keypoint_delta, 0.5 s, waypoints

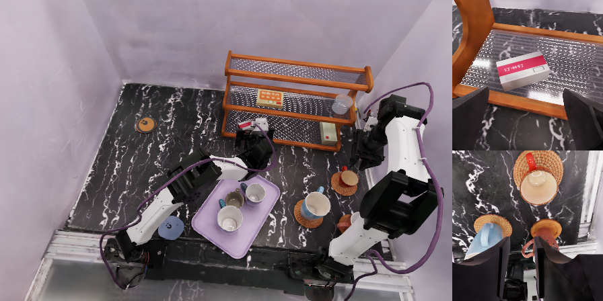R 445 721 372, 4 99 12, 96 0 -29, 25. L 114 831 570, -8 15 99, 100 2 8, 89. Camera 893, 1 86 50, 100 -1 0

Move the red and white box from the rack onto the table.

R500500500496500502504500499 L503505517501498501492498498
